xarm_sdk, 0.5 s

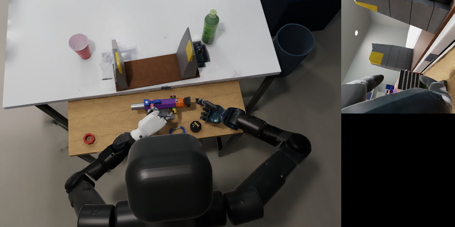R 440 -160 87, 73 68 5, 18 -12 -98, 55, tips -19 89 158, -25 162 173, -25 101 110, -42 106 103, -57 111 98. L 397 -14 86, 68 -45 -58, -4 -81 58, 64, tips 7 83 167, 3 156 184, 26 102 112, 42 102 104, 58 110 101. Camera 7 -12 1219, 32 -2 -95, -11 -99 -1
right.set_servo_cartesian([439.8, -159.6, 87.3, -86.8, -12.1, -47.8])
right.set_gripper_position(621)
right.move_thumb(-19.4, 89.1, 158.4)
right.move_index(-24.7, 161.6, 172.8)
right.move_middle(-24.8, 100.7, 109.6)
right.move_ring(-41.7, 105.6, 103.0)
right.move_little(-57.1, 111.3, 97.9)
left.set_servo_cartesian([397.2, -14.0, 86.3, 134.8, -34.6, 27.1])
left.set_gripper_position(721)
left.move_thumb(6.7, 83.4, 166.6)
left.move_index(2.6, 156.1, 184.1)
left.move_middle(26.0, 101.9, 112.2)
left.move_ring(42.1, 102.5, 103.6)
left.move_little(57.8, 109.6, 101.0)

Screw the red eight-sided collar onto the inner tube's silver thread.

right.set_servo_cartesian([436.2, -167.0, 121.3, -74.3, -42.9, -42.1])
right.set_gripper_position(686)
right.move_thumb(-19.4, 89.7, 158.3)
right.move_index(-24.7, 161.3, 172.8)
left.set_servo_cartesian([382.1, 105.6, 75.4, 152.3, -35.2, 17.9])
left.set_gripper_position(798)
left.move_thumb(6.6, 84.2, 166.5)
left.move_index(2.7, 155.8, 184.1)
